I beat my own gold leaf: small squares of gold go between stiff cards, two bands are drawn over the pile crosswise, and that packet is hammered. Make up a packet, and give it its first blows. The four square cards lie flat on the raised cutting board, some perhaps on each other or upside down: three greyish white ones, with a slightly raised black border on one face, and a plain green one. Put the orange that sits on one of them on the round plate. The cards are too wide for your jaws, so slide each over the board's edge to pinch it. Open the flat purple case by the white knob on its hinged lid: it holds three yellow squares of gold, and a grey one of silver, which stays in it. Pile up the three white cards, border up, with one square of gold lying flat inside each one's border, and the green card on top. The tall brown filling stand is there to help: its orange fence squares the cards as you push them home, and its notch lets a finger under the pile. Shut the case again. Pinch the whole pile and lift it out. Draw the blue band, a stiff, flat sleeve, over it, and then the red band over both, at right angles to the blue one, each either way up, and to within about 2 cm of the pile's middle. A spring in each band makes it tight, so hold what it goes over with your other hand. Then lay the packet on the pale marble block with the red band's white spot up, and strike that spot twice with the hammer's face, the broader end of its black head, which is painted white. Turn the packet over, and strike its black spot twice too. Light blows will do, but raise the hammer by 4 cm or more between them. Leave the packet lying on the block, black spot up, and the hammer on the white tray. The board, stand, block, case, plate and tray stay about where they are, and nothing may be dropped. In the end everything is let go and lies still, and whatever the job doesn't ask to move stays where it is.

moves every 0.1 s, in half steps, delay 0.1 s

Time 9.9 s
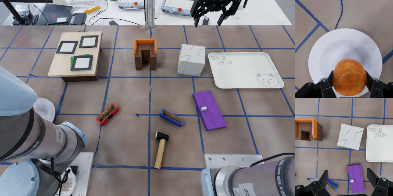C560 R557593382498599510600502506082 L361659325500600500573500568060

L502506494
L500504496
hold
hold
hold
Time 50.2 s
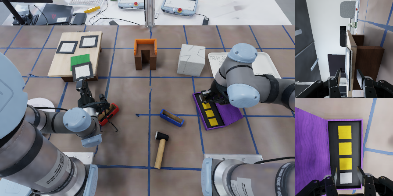C560 R576665339500600500402500481046 L422651365471501596502600500036

L491504532
L491502528
L493502522
L495502516500500500464
L496500510500500500464
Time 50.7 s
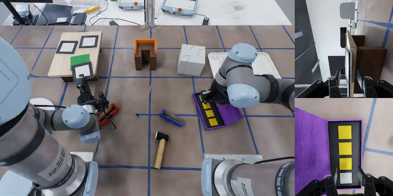C560 R576665339500600500402500481046 L420651369472500596500600500036

L498498506500500500464
L498494504
L500494504500500500474
L500492504500500500488
L500494504500500500494
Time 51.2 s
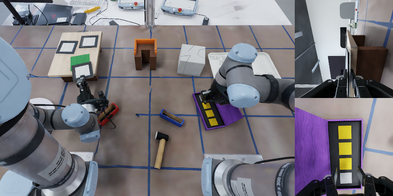C560 R576665339500600500402500481046 L420651369472500596500600500006

L500496502500500500494
L500496502500500500494
L500494502
L500486502
L500478502
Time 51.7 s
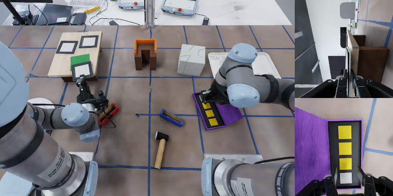C560 R576665339500600500402500481046 L420650370472500596500600500006

L500472500
L500468498
L500464496
L502464494
L502464492
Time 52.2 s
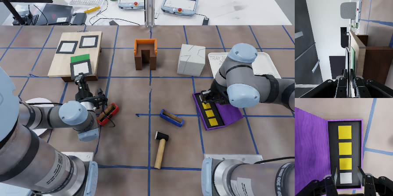C560 R576665339500600500402500481046 L420646369472500596500600500006

L502466490
L502472490
L502478492
L502486494
L502492498
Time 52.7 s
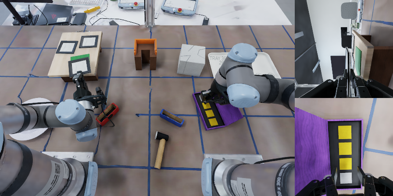C560 R576665339500600500402500481046 L421641368472500596500600500006

L500496500
hold
hold
hold
hold
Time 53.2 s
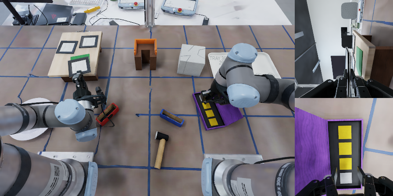C560 R576665339500600500402500481046 L421640368472500596500600500006

L512500508500502500494
L545498531500508500494
L600496561500516500494
L669498589500524500494
L741502604500532500494
L709504583500526500494
L756514570500530500494
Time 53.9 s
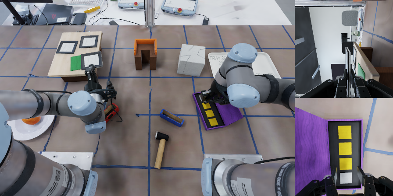C560 R576665339500600500402500481046 L438639378481500598500600500006

L789522545500530500494
L735520528498524500494
L754526508498526500494
L740528490498524500494
L705526483500520500494
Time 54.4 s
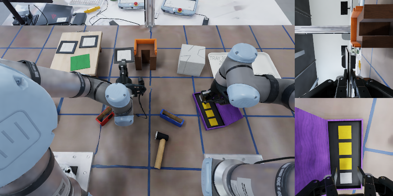C560 R576665339500600500402500481046 L475641385495500600501600500006

L649520483500514500494
L593516485500508500494
L548510490
L524508493
L512506496
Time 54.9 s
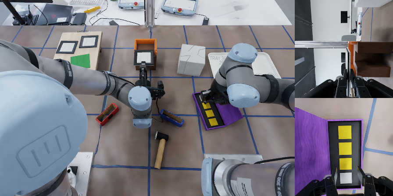C560 R576665339500600500402500481046 L496644384502500600501600500006

L506504498
L502504498
hold
hold
hold
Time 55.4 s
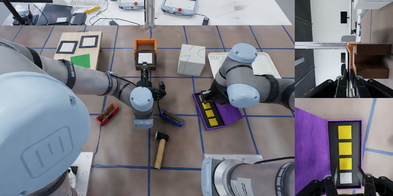C560 R576665339500600500402500481046 L497644383502500600501600500006

hold
L498502502
L498506502
L498514504
L500524508
L500528512
L499530516
L501524524
L501518530
